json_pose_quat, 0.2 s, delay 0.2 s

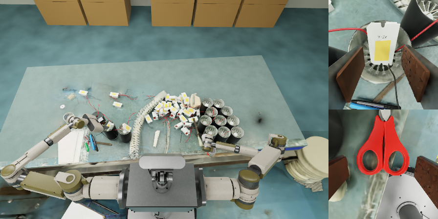R 358 -358 31, 7 -20 -98, -94 -35 0, 77. L 486 422 182, 31 -40 -86, -78 -63 1, 44. Camera -140 0 1424, 53 -1 -85, 0 -100 1
{"right": {"position": [0.358, -0.358, 0.031], "rotation": [0.064, 0.816, -0.568, 0.088], "gripper": 0.077}, "left": {"position": [0.486, 0.422, 0.182], "rotation": [0.120, 0.871, -0.415, 0.235], "gripper": 0.044}}

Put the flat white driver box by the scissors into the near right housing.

{"right": {"position": [0.383, -0.314, 0.082], "rotation": [0.064, 0.916, -0.392, 0.058], "gripper": 0.071}, "left": {"position": [0.489, 0.401, 0.247], "rotation": [0.119, 0.870, -0.416, 0.235], "gripper": 0.084}}
